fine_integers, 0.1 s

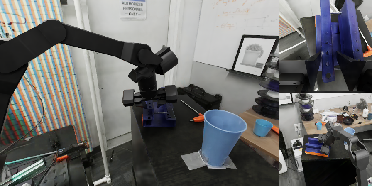R 485 79 61, 36 33 -87, 83 -54 14, 39. Camera 227 -304 337, 43 80 -43, 88 -48 -1
48542,7903,6115,-25576,-14369,-7510,3915

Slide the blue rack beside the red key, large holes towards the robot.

48072,7575,5817,-25022,-13933,-7622,3653
